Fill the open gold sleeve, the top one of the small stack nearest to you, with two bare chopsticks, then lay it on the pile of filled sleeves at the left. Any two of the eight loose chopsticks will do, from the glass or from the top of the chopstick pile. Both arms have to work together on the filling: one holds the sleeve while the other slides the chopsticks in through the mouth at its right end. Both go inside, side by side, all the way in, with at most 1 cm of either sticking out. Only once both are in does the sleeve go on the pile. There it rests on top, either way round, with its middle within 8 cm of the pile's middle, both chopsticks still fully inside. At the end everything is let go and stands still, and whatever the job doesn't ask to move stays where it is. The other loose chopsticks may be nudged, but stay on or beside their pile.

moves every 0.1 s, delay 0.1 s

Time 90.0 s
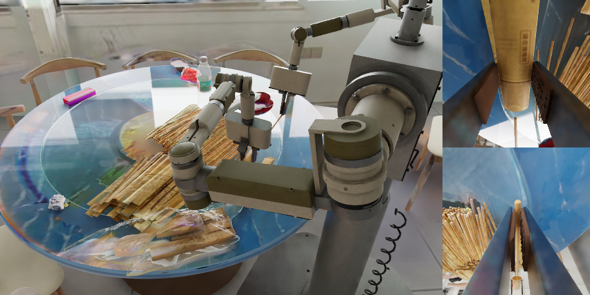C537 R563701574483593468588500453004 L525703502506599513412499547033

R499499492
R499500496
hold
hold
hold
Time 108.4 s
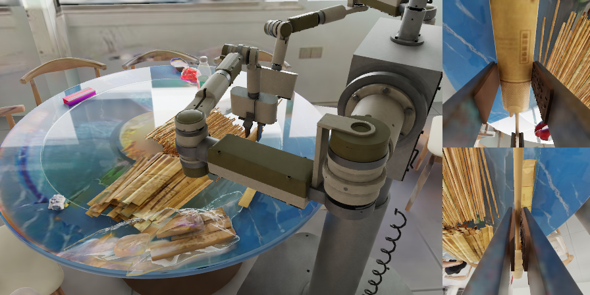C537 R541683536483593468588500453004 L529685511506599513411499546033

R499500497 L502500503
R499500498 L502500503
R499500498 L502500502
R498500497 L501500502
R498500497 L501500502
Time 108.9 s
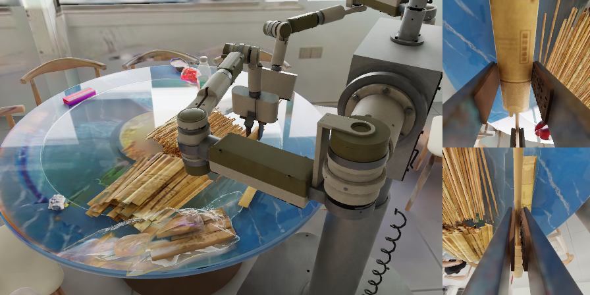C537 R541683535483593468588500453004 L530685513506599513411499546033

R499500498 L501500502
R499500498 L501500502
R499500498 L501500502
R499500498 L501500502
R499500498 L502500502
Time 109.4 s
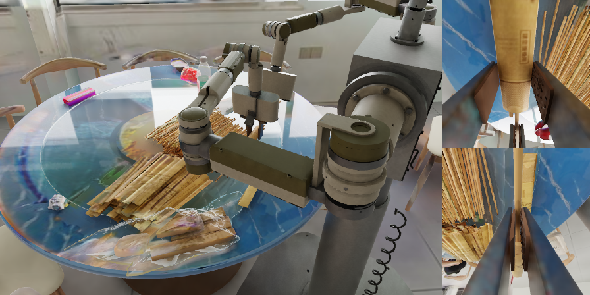C537 R540683533483593468588500453004 L531685514506599513411499546033

R499500498 L502500502
R499500498 L501500502
R499501498 L501500502
R499500499500500500538
R500500499500500500538
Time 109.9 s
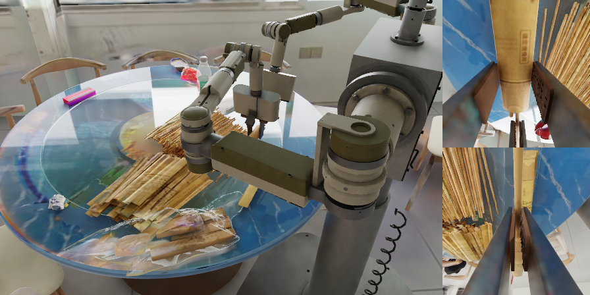C537 R539683533483593468588500453014 L531685515506599513411499546033

R500500500500500500518
hold
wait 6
R502501506
R507504523
R515506544500501499500
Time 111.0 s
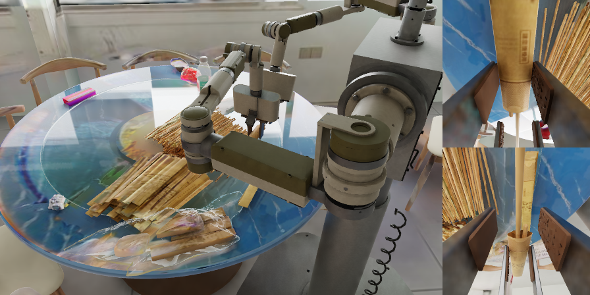C537 R540683535483593468589500454042 L531685515506599513412499547033

R524508559
R531509566
R536508565
R537507557
R532505544
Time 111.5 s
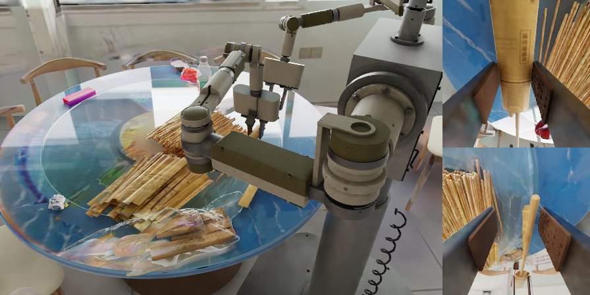C537 R554687566483593468589500454042 L531685515506599513412499547033

R520502527
R508501511
R502500502
hold
hold
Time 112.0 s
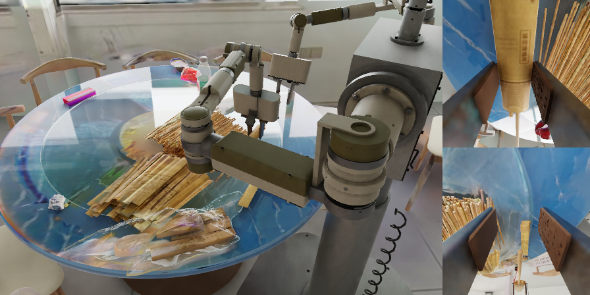C537 R562688576483593469588500452042 L531685515506599513412499547033

hold
R502500499500499501495
R504500498500499501495
R503501499500500500493
R501500500500501500493
R500500500500500500493
R500500500500500500493
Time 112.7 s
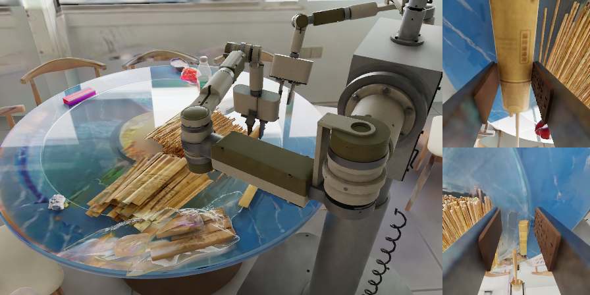C537 R563688575483593468588500453031 L531685515506599513412499547033

R500500500500500500493
R500500500500500500493
R500500500500500500493
R500500500500500500493
R500500500500500500493
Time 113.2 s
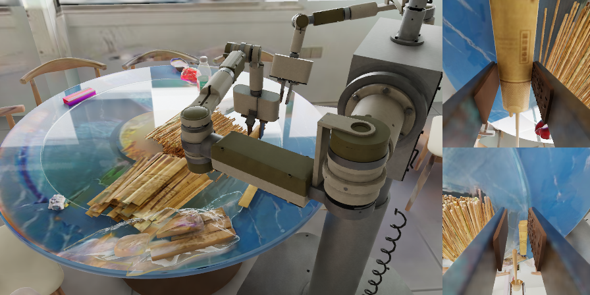C537 R563688575483593468588500453018 L531685515506599513412499547033

R500500500500500500493
R500500500500500500494
R500500500500500500495
R500500500500500500495
R500500500500500500495
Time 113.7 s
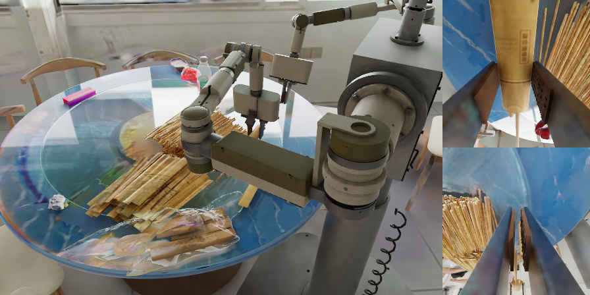C537 R563688575483593468588500453003 L531685515506599513412499547033

hold
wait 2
R497499495500500500506 L501500503
R494499489 L502500505
R494499487 L503500505
R494499488 L503500505
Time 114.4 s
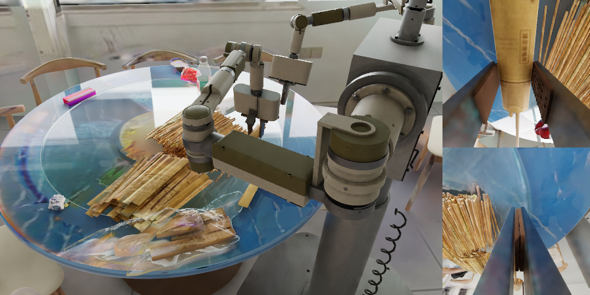C537 R562688572483593468588500453000 L532685516506599513411499547033

R493499488 L503500505
R494499488 L503500505
R494499488 L503500505
R493499488 L503500505
R493499488 L503500505
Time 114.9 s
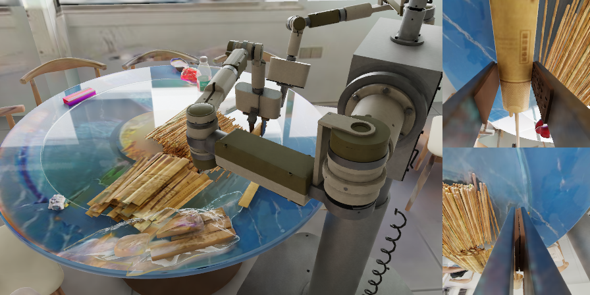C537 R558688566483593468588500453000 L533685519506599513411499547033

R493499488 L503500505
R493499487 L503500505
R494499488 L503500505
R494499489 L503500505
R494499488 L503500505
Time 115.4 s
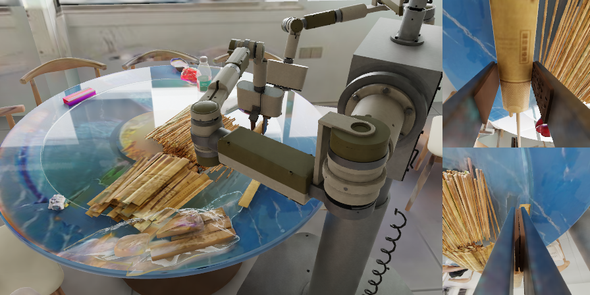C537 R555687559483593468588500453000 L535685521506599513411499547033

R494498487 L504500505
R493498488 L503500505
R493499488 L503500505
R494499488 L503500505
R494500488 L503500505
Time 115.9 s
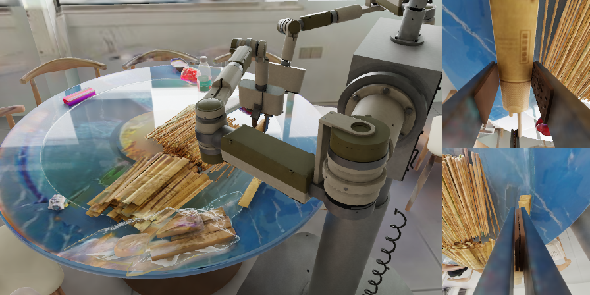C537 R551687553483593468588500453000 L536685524506599513411499547033

R493500488 L503500505
R493500488 L503500505
R494500487 L503500505
R494500487 L503500505
R494500488 L503500505
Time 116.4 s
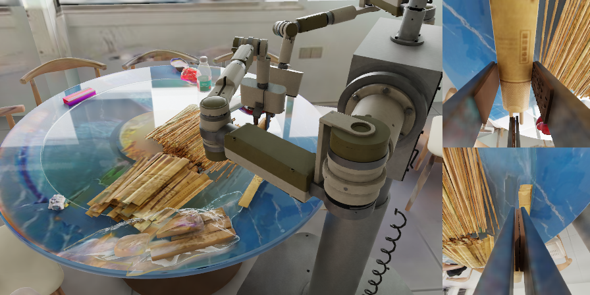C537 R548687546483593468588500453000 L538685527506599513411499547033

R495499491 L502500503
R496499494
R497500496
R498500497
R499500498
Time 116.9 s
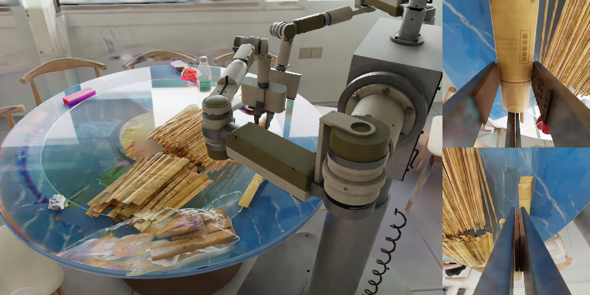C537 R546686542483593468588500453000 L538685528506599513411499547033

hold
R506489511500500500540 L496490496500501500500
R512479523500500500540 L492479492
R513475529501501500540 L487475492500502500500
R512475531501502500521 L486475492499504500500
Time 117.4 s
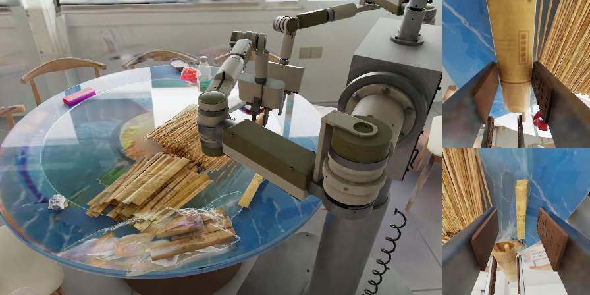C537 R550681548484593468589499454047 L536680526506599513412499547034

R513475528500501501505 L483475494
R513475528 L483475495500501500500
R507486516 L490486497
R501496504 L497497499
hold
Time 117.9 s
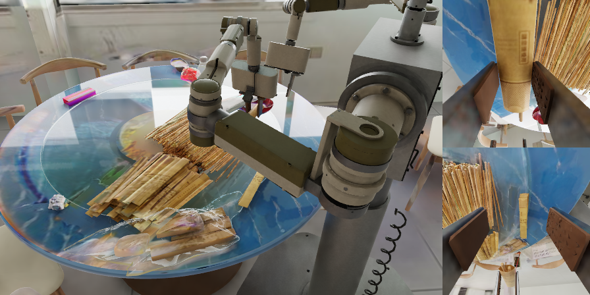C537 R555670560483593469588500453059 L530669523506599512414499550034

hold
hold
R496500496500500500495
R491500492500500500495
R490501490500500500493
R490501490500500500493
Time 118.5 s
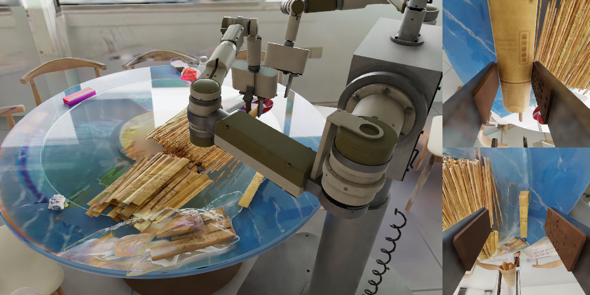C537 R553670558483593468588500453054 L530669523506599512414499550034

R490500490500500500493
R490500490500500500493
R493500494500499500493
R493500494500499500493
R490500491500500500493
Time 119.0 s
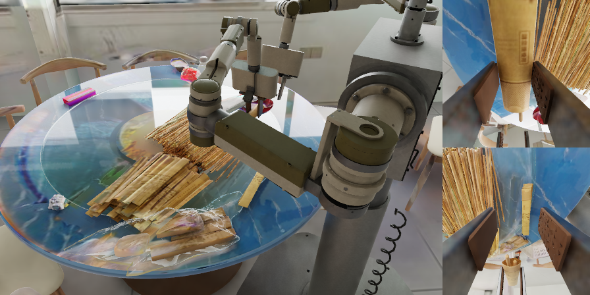C537 R548671553483593468588500453041 L530669523506599512414499550034

R490500490500500499493
R490500490500500500493
R490500490500500500493
R490500491500500500493
R493500493500500500493
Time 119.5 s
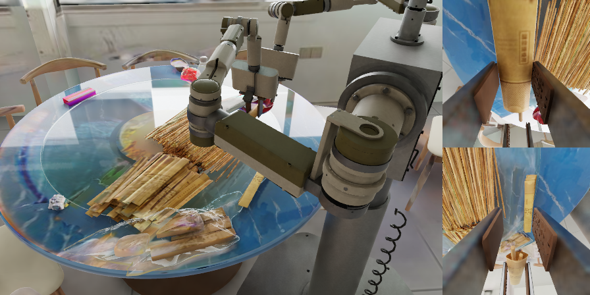C537 R543671548483593468588500453028 L530669523506599512414499550034

R495500492500500500493
R493500489500500500493
R493500488500500500493
R493500488500500500493
R493500488500500500493
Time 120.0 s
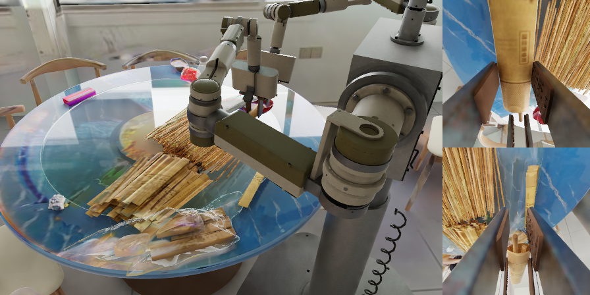C537 R539671543484593468588500453015 L530669523506599512414499550034

R494500489500500500494
R495500492500500500495
R496500494500500500495
R497500495500500500495
R498500497
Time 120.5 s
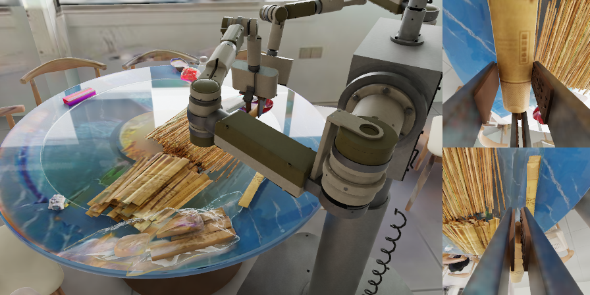C537 R537671538484593468588500453005 L530669523506599512414499550033

R499500498
hold
R503494505500500500506
R506489510
R509483517500500500540
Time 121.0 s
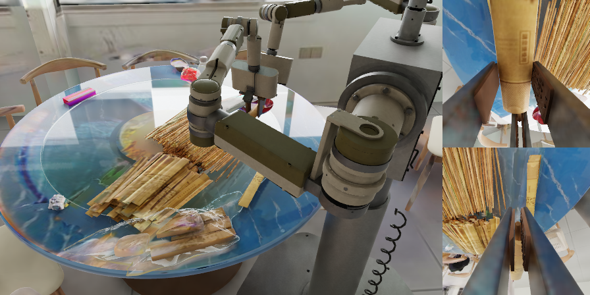C537 R537669539483593468588500453005 L530669523507599512413499550033

R511478521500500500540
R511476523500500501525
R512476523500500501506
R507486513
R500496504
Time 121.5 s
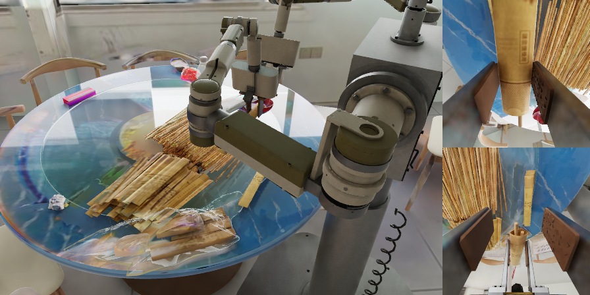C537 R543658549483593468588500453050 L530669523507599512413500550033

hold
hold
R500504499500500500495
R499508497500500500495
R499509497500500500493
R499509498500500499493
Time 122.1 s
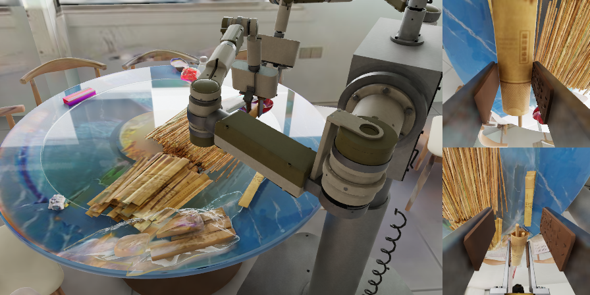C537 R542660549483593468588500453044 L530669523507599512413500550033

R499509498500500499493
R499507498500500500493
R499507498500500500493
R498508497500501500493
R498509497500501500493
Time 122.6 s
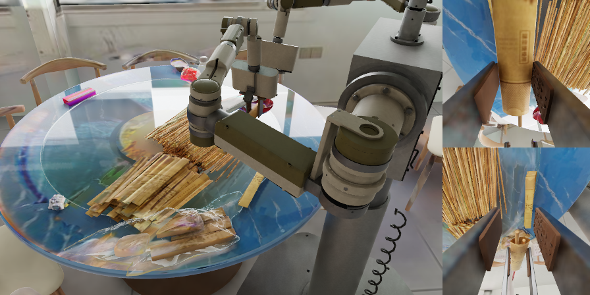C537 R542664548483593468588500453031 L530669523507599512413500550033

R499509497500500500493
R499509497500500500493
R499508498500500500493
R499504499500500500493
R500501499500500500493
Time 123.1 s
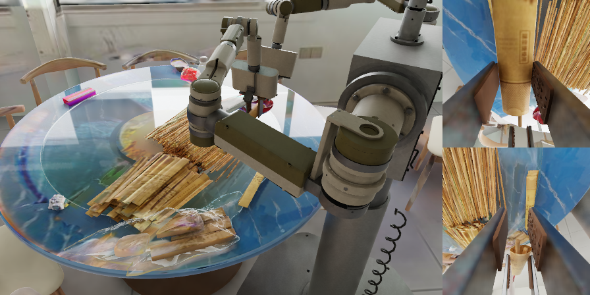C537 R541668547483593469588500453018 L530669523507599512413500550033

R500500500500500500493
R500500501500500500494
R500500500500500500495
R500500500500500500495
R500500500500500500495
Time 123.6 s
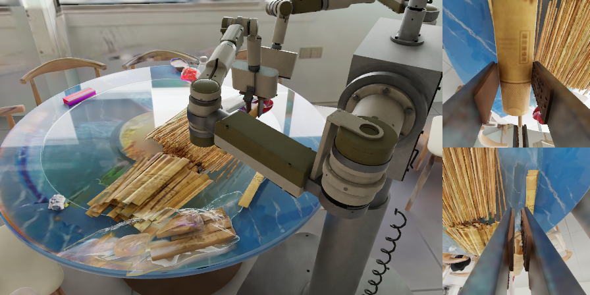C537 R541668547483593469588500453003 L530669523507599512413500550033

hold
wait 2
R498500497500500500506
R496501493
R495501492
R495501492
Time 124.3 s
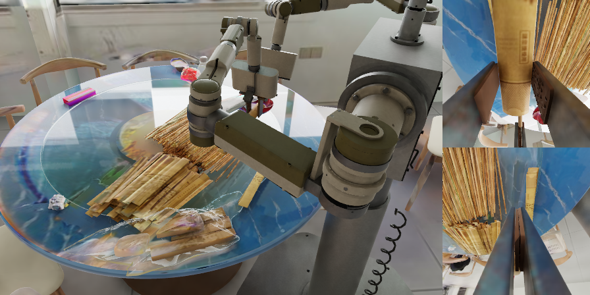C537 R540669545483593469588500453000 L530669523507599512413500550033

R495501492
R496501492
R496501492
R496501492
R496501493
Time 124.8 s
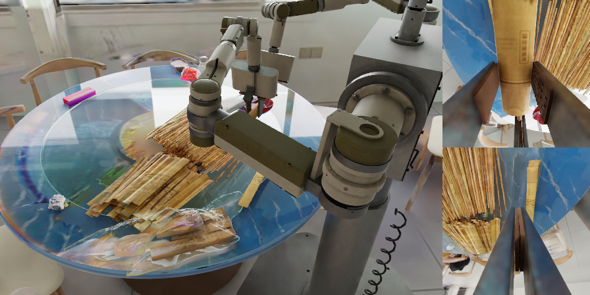C537 R538669540483593469588500453000 L530669523507599512413500550033

R497501494
R498501496
R498500497
R499500498
R499500499
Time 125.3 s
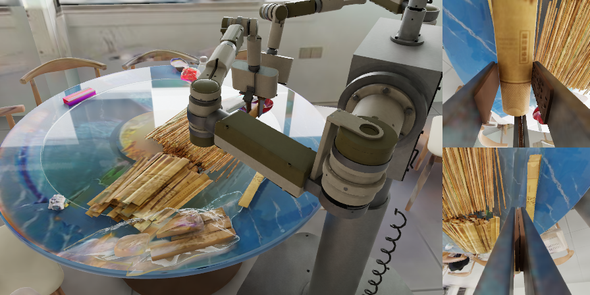C537 R536670538483593469588500453000 L530669523507599512413500550033

R501500502
R503500505
R503499505
R503497506500500500540
R503495506500500500540
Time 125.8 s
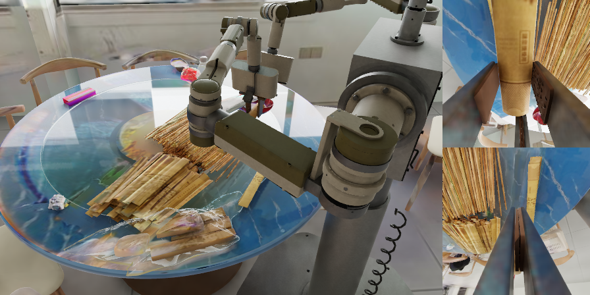C537 R537669540483593469588500453010 L530669523506599512413500550033

R503494506500500500525
R504494506500500500505
R504494507
R503495507
R502496505
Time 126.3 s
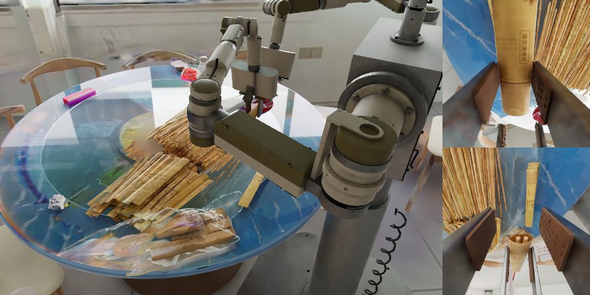C537 R539667543483593468588500453044 L530669523506599512413500550033

R501498502
hold
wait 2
L496501501
L486504503501502500500
L473510504501503501500
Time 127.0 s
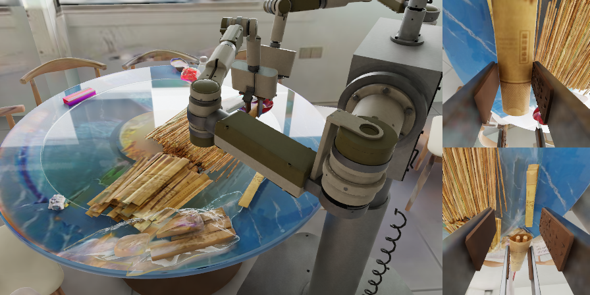C537 R539666544483593469588500453044 L529670523507599512414499551033

L459516504500503501500
L449521502500505501500
L441526498500505501500
L436531492499505502500
L433536485498506502500
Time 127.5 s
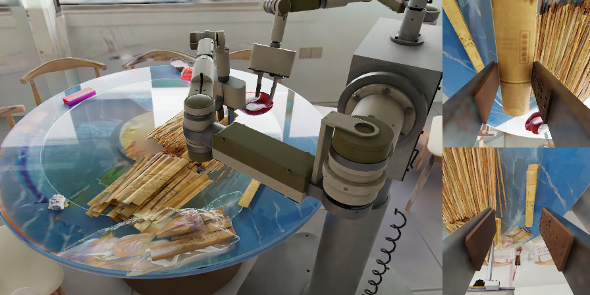C537 R539666544483593469588500453044 L503680524505599512420497560033

L434539479498506502500
L437540473497506502500
L442539468496506502500
L450536468496505501500
L460530470496504501500
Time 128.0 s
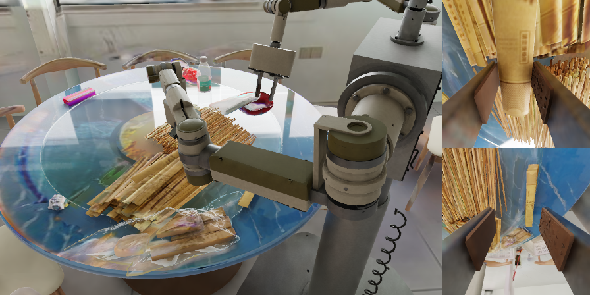C537 R539666544483593469588500453044 L469701511502600506429497570033

L471523476497503501500
L484513485
L494505494
hold
hold
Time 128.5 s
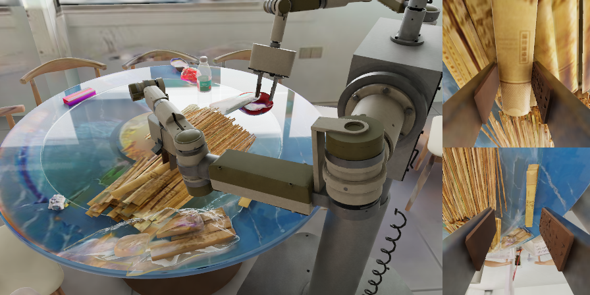C537 R539666544483593469588500453044 L458709502501600503431499573033

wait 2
L500501500
L500503500
L500504500
L501504500
L501503500499501500518
L500501500499500500518
